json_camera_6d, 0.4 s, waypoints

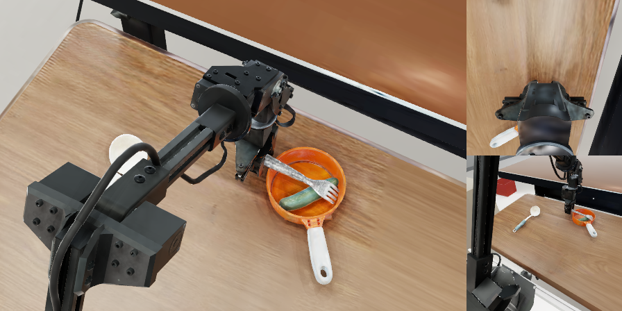R 29 1 874, 1 46 89, 43 -80 42, 20. Camera 804, 0 -47 -88
{"arm": {"position": [0.029, 0.001, 0.874], "rotation": [-0.904, -0.375, 0.206, 0.428, -0.803, 0.416], "gripper": 0.020}}

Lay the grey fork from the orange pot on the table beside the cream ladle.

{"arm": {"position": [0.025, -0.007, 0.862], "rotation": [-0.904, -0.375, 0.206, 0.428, -0.803, 0.416], "gripper": 0.017}}
